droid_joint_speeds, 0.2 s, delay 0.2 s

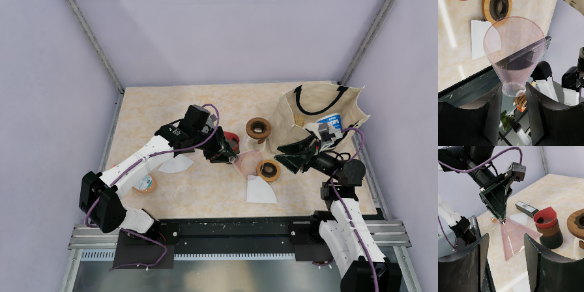R joints -3 37 16 47 -64 46, 196 -152 276, 44 88 18, 85 -35 -40, 47. L joints -38 81 69 -37 27 -59, 218 5 213, 16 -72 -67, 11 -66 74, 30. Camera -172 16 942, 51 4 -86, 0 -100 -4

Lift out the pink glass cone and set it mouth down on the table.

[0.00, 0.00, 0.00, 0.00, 0.00, 0.00, 0.45, -0.35, 0.27, 0.31, -0.56, -0.55, -0.13, 1.00]
